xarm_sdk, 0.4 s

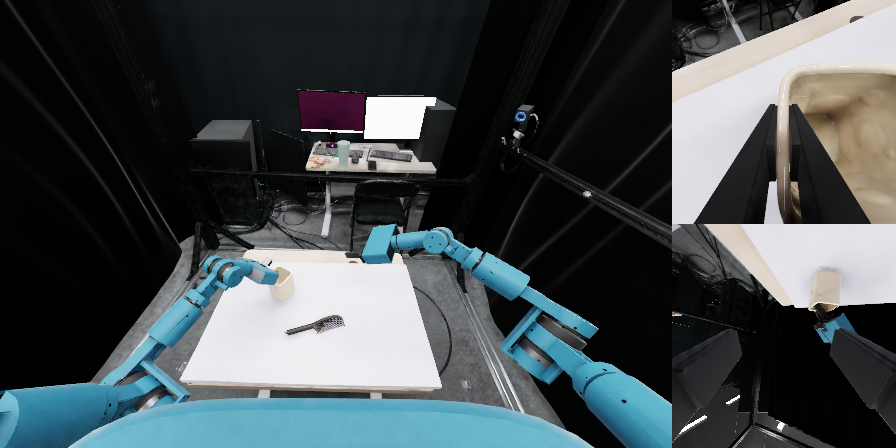R 652 -58 276, 37 79 -48, -92 38 -10, 72. L 666 253 116, 56 -32 -76, -51 -86 -1, 6. Base. Camera 57 -1 834, 79 0 -61, 1 -100 0
right.set_servo_cartesian([652.1, -58.2, 275.5, -168.7, 60.8, -102.3])
right.set_gripper_position(850)
left.set_servo_cartesian([665.6, 253.1, 115.7, -179.5, -40.1, -30.9])
left.set_gripper_position(75)
base.move(0.0, 0.0, 0.0)

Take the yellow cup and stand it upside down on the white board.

right.set_servo_cartesian([651.9, -58.0, 275.5, -168.7, 60.9, -102.3])
left.set_servo_cartesian([662.6, 253.5, 129.6, -179.5, -39.7, -31.0])
left.set_gripper_position(0)
base.move(-0.2, 0.3, 0.0)
